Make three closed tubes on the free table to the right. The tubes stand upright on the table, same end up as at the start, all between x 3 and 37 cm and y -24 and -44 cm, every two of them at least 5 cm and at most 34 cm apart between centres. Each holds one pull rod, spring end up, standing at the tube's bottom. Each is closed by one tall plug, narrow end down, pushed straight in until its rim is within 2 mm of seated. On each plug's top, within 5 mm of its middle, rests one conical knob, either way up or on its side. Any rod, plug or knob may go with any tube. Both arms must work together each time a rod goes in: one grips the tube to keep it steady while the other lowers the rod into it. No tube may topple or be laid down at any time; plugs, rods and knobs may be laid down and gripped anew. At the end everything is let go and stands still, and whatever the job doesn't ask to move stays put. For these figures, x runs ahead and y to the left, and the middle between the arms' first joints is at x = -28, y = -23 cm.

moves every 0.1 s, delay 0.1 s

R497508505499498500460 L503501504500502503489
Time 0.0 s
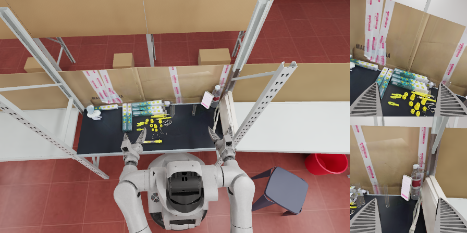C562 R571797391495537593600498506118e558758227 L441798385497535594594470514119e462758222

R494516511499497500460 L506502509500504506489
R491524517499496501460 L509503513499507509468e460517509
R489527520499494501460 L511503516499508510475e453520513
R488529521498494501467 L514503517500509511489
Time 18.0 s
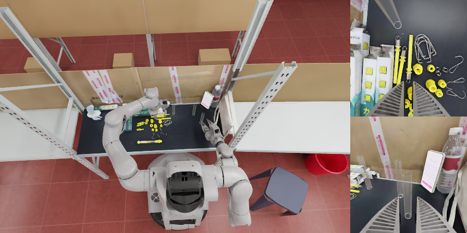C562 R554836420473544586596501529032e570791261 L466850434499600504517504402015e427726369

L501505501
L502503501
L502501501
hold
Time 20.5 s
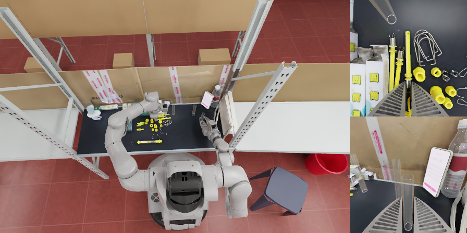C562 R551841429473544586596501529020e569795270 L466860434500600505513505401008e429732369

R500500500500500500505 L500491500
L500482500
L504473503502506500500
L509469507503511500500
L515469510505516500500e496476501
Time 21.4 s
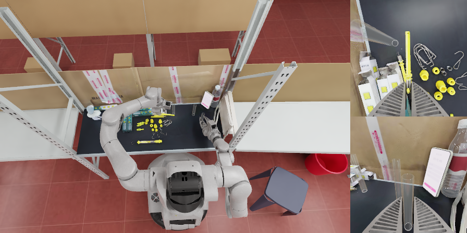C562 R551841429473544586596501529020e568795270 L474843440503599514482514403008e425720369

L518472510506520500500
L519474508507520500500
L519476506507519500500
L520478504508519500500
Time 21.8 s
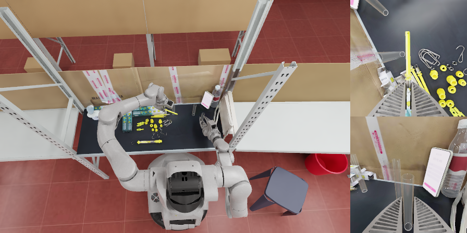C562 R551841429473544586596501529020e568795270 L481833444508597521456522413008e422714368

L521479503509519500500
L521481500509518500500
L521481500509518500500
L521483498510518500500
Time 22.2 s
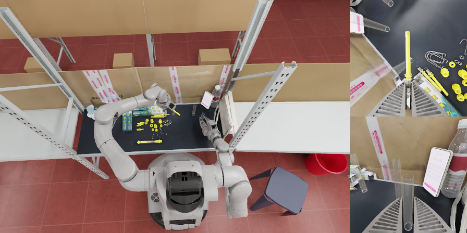C562 R551841429473544586596501529020e568795270 L490825445514594530435531431008e419710366

L521483497510518500500
L522485495510518500500
L522485496510518500500
L522486494510517500500
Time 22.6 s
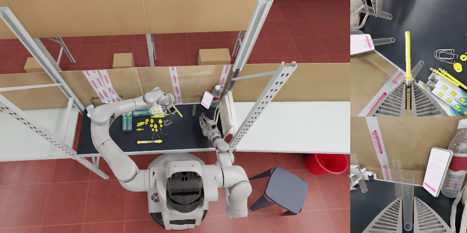C562 R551841429473544586596501529020e568795270 L498820445522589539420539455008e416708364

L521486493511517500500
L522488492511517500500
L522488492510517500500
L522488492511517500500
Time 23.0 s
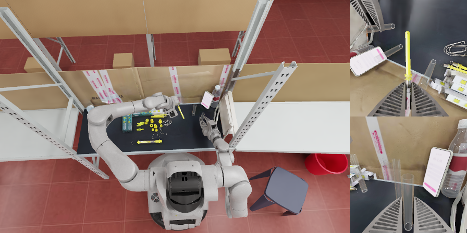C562 R551841429473544586596501529020e568795270 L507815443531583546412543482008e414707363

L522488491511517499500
L522489490511516499500
L521489491512516499500
L522489491513516499500
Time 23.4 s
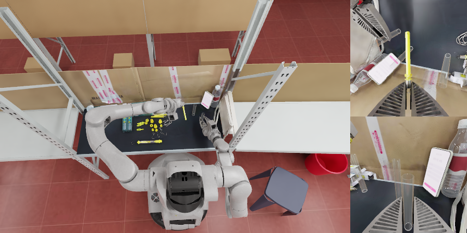C562 R551841429473544586596501529020e568795270 L517810440543575550411544511008e412706361

L522489491513515499500
L522489491513515498500e493510497
L522489491513514498500e493513497
L520493490513513498500
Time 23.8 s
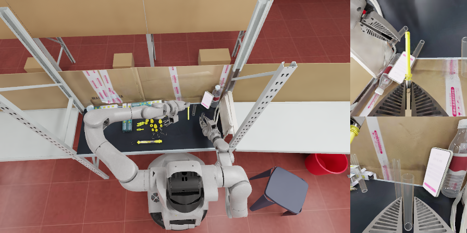C562 R551841429473544586596501529020e568795270 L526805438555564553417540539008e410708360

L521492489514513497500
L520491491515512495500
L520490492515511494500
L520491492515510494500
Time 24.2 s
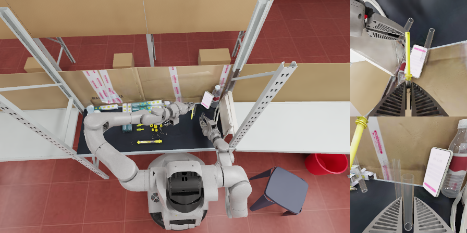C562 R551841429473544586596501529020e568795270 L535801434568550554428531561008e409714360

L519491493515509494500
L519491493516508493500
L519492493516508492500
L517494493514508492500
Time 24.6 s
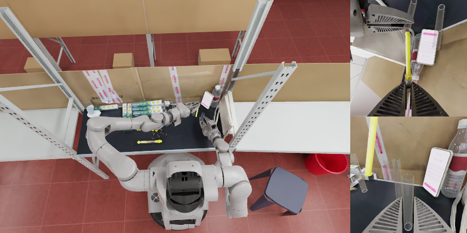C562 R551841429473544586596501529020e568795270 L543796432578531554439519577008e410722361

L514495494512506493500
L511496496510505494500e506523500
L510497496508504495500e505520500
L508498497506503496500
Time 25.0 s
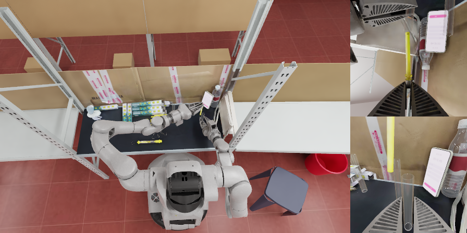C562 R551841429473544586596501529020e568795270 L548794430585515551447510584008e413731362

L507497496505503497500
L506495498505502497500
L506495499505502497500
L504497499503501498500
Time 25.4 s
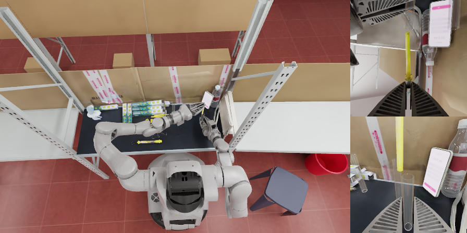C562 R551841429473544586596501529020e568795270 L551793429587509549451505587008e415736362

L504497499503501498500
L505495499504502498500
L504496500503502498500
L502497500
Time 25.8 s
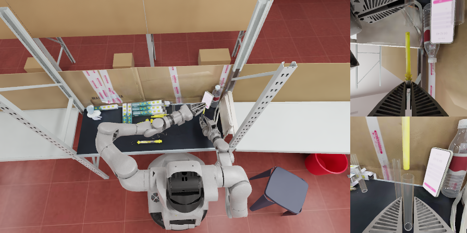C562 R551841429473544586596501529020e568795270 L553792428588505547453501588008e416738362

L501498500
L500498500
L500497500
hold
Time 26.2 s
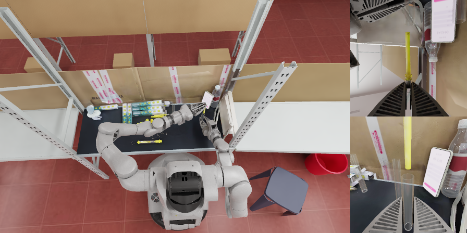C562 R551841429473544586596501529020e568795270 L553792428588504546453501588008e417739363

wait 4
L500505500501500501500
L500510501502500502500
L500513501
L500514501
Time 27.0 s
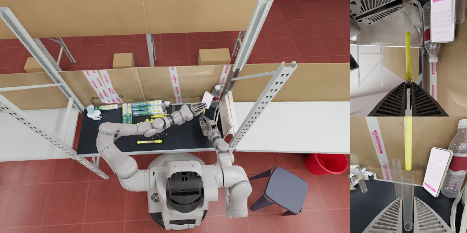C562 R551841429473544586596501529020e568795270 L553793429589504546454499589008e418739363

L500516500
L500518499
L500525498
L501530498
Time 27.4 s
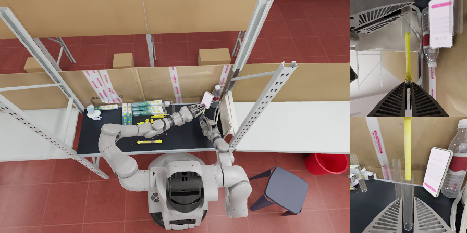C562 R551841429473544586596501529020e568795270 L553799429588504547453498588008e420743363

L501524498
L501519498
L501517499
L501517499
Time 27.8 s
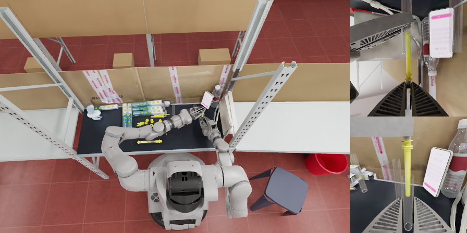C562 R551841429473544586596501529020e568795270 L553808429588504547453499588008e423749362

L501514498
L501511498
L501508499
L501506499
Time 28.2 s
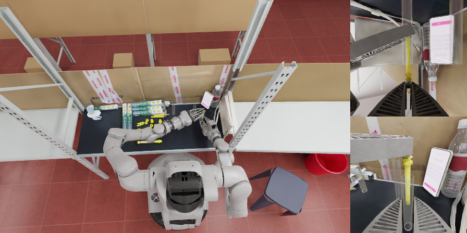C562 R551841429473544586596501529020e568795270 L553812429588505547453499588008e425752361

L501506499e500508496
L500507499e500508496
L498513499
L499511499
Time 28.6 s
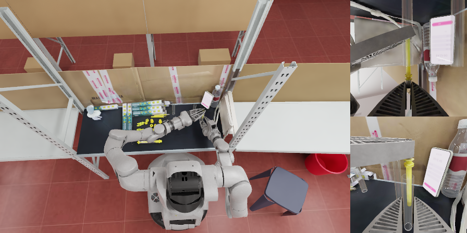C562 R551841429473544586596501529020e568795270 L553814429588504547453499588008e426755361

L501505499
L501502499
hold
hold
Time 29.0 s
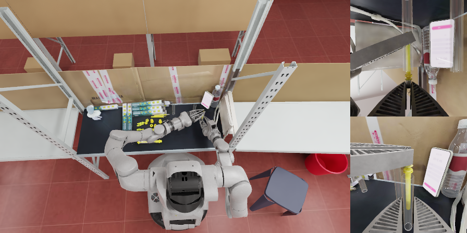C562 R551841429473544586596501529020e568795270 L553816429588504547454499589008e427755360

L500503499
L500504499
L500505499
L500505499
L500506499
L500506500
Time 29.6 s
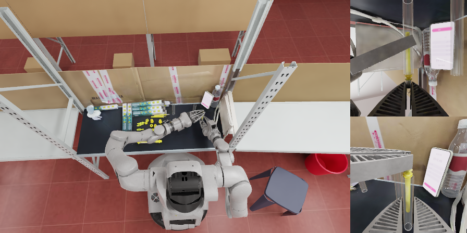C562 R551841429473544586596501529020e568795270 L553817428588505547453499589008e427757360

L500506500
L500506500
L500504500
L500504500
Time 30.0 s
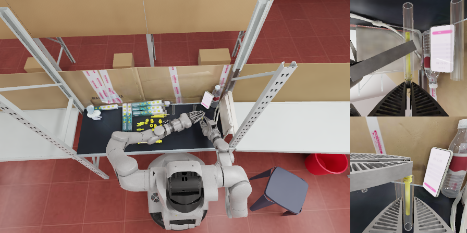C562 R551841429473544586596501529020e568795270 L553820428588505546454499589008e429758360

L500504501
L500504501
L500503501
L500502500
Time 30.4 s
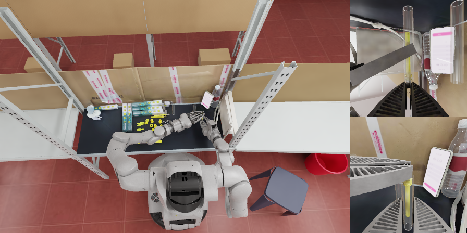C562 R551841429473544586596501529020e568795270 L553821428589505546454498589008e429759359

hold
hold
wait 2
L500501501500499500513
L500501501500499500513
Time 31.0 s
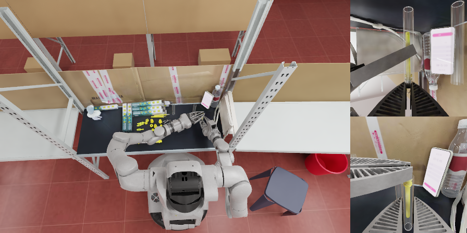C562 R551841429473544586596501529020e568795270 L553821428588505547453499589010e430759359

L500500500501500500509
hold
hold
hold
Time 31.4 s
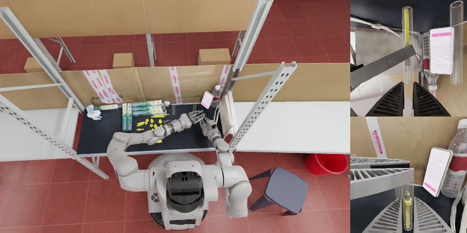C562 R551841429473544586596501529020e568795270 L553821428588504547453498588019e429759359

L494494497
L488488495499500501500
R500500500500500500515 L474493497495495504500
R500500500500500500515 L464501499492492507500
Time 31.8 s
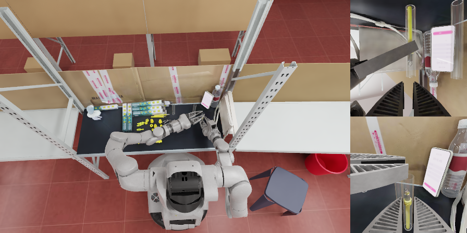C562 R551841429473544586596501529022e568795270 L550819426588506547453500588019e425757359

R500500500500500500511 L470503499494494506500
L469503502493493507500
L465508501491490508500
L469506502493492507500e473482489
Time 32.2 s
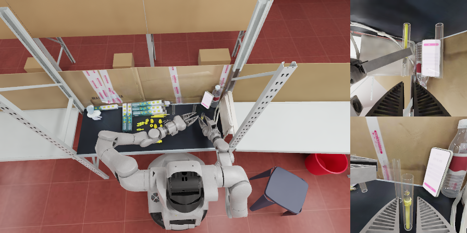C562 R551841429473544586596501529033e569795270 L538821424582519554444505583019e413748357

R501498496 L469507501492492507500
R502496492 L463511500490490508500
R503498491 L469508499492492507500
R504497487 L469506500492492507500
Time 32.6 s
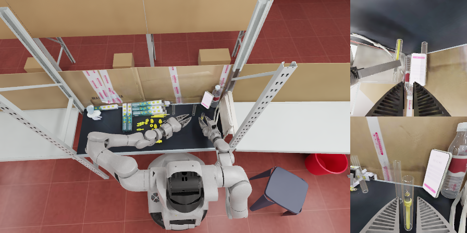C562 R551839428473543586596501529033e569795269 L526824423573533560434509575019e404740352

R505495483 L464509499490491508500
R503496484 L469507500492493507500
R502499488 L469506500493492507507
R502499490 L465509499491491509507
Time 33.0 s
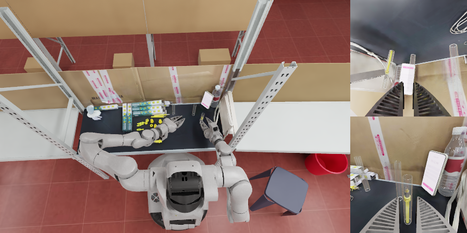C562 R553837424473543586596501529033e569793264 L515828421563547562426512566020e398733348

R502499492 L470507498492493507505
R501500495 L470506500492493507500e489490488
R500501497 L464509498490491508500e489490488
R500501498 L469511495492492508500
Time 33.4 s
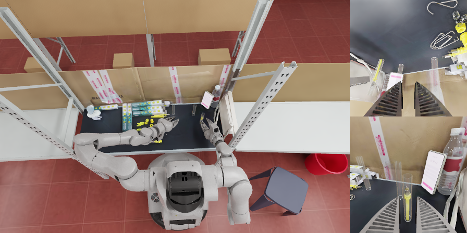C562 R553837422473544586596501529033e569792263 L503831420551560562418512556025e394728344

L469508497492492508500
L466508497491491508500
L471505499493493507500
L471506499492493507500
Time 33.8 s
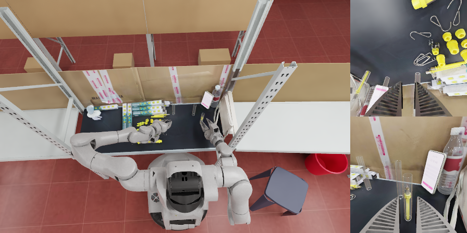C562 R553837421473544586596501529033e570792262 L490835417537572558411510544025e392724342

L466507498491492508500
L470505500493493507500
L470506500493493507500
L467507499491492508500
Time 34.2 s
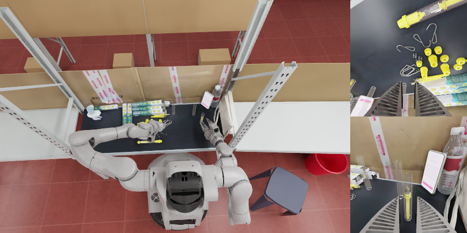C562 R553837421473544586596501529033e570792262 L478838415525582552406507533025e392720342

L471506500492493507500
L478507503495494505500e503499504
L483510503496496504500
L486514499495497504500
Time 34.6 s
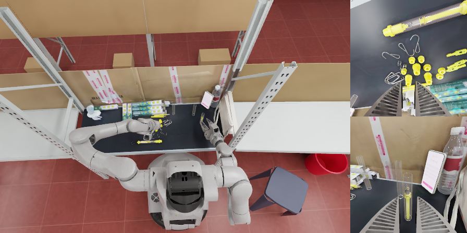C562 R553837421473544586596501529033e570792262 L468841415514588545403503524025e393718344

L488511500496497503500
L491508501497498503500
L494505500
L497504501
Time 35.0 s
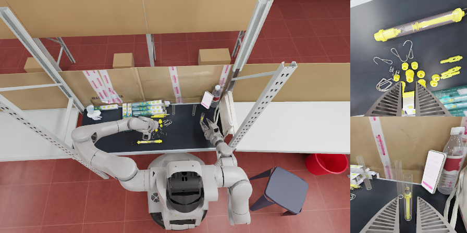C562 R553837421473544586596501529033e570792262 L464845415509591541402500520025e395718346

L499505501
L500506501
L501506502
L500506503
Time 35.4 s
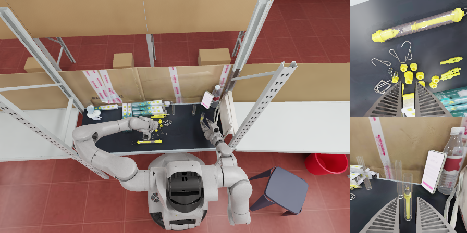C562 R553837421473544586596501529033e570792262 L464846416508591541402500520025e396719347

L500505503
L500503501
hold
hold
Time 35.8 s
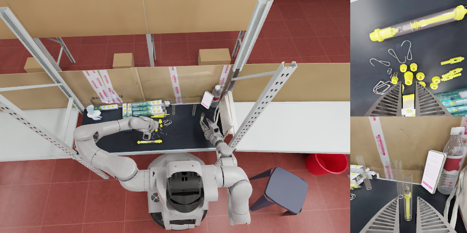C562 R553837421473544586596501529033e570792262 L464848416508591541402500520025e397720348

hold
L501508504
L502515507
L502517506
L502516505
L501513504
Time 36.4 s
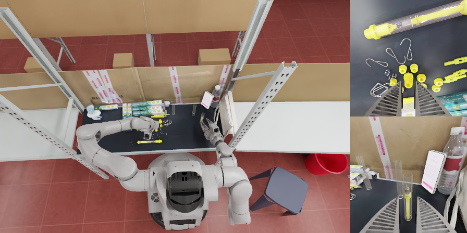C562 R553837421473544586596501529033e570792262 L465853419508591541402500520025e399722351

L501510504
L501506502
L500502501
L500501500500499500484
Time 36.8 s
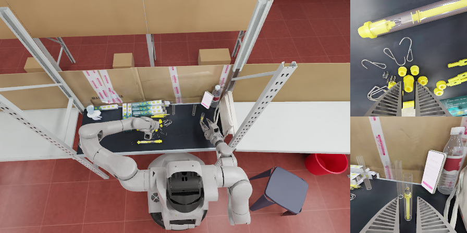C562 R553837421473544586596501529033e570792262 L465856420508591541402500520025e400724352

L500500500500499500484
L499500500500500500492
L499500500500500500495
L499500500500500500495
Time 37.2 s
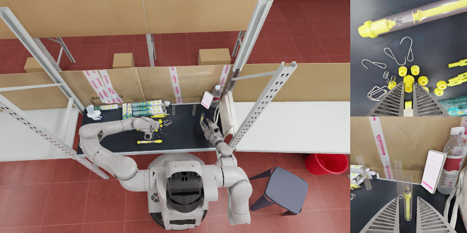C562 R553837421473544586596501529033e569792262 L465856420508591541402500520015e400723352

L500500500500500500495
R497498499500500503500 L500490500500500500505
R494495498499500506500 L500481500
R489491497498499512500 L504470501501499493500
R485488496498499517500 L508464501502498487500
R490491498499500511500 L504475501501498490500
